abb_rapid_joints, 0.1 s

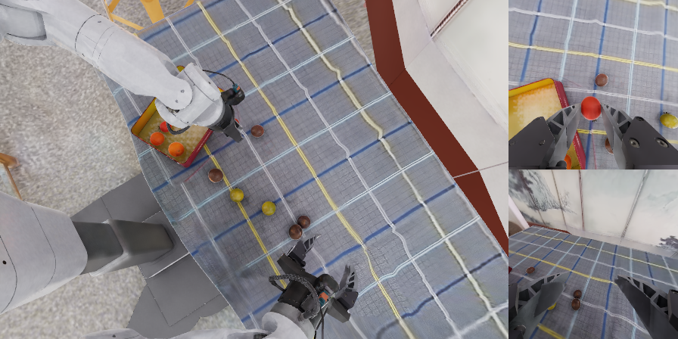R joints -91 -82 117 -119 -25 52 61, 465 -296 246, 80 24 -56, 28 -96 0, 79. L joints 27 -56 -2 -93 -134 15 70, 452 80 100, 29 -1 -96, 13 -99 5, 27. Camera 360 -189 878, 10 17 -98, 86 -51 0
T_ROB_R: MoveAbsJ [-91.0,-82.4,117.1,-119.1,-25.1,51.8,61.4], vmax, fine, tool0;
T_ROB_R: g_MoveTo 78.8;
T_ROB_L: MoveAbsJ [27.0,-56.2,-2.4,-92.8,-134.4,15.2,70.2], vmax, fine, tool0;
T_ROB_L: g_MoveTo 27.5;

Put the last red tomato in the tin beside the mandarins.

T_ROB_L: MoveAbsJ [28.4,-52.7,-3.1,-97.8,-137.3,10.5,73.5], vmax, fine, tool0;
T_ROB_L: g_MoveTo 24.8;
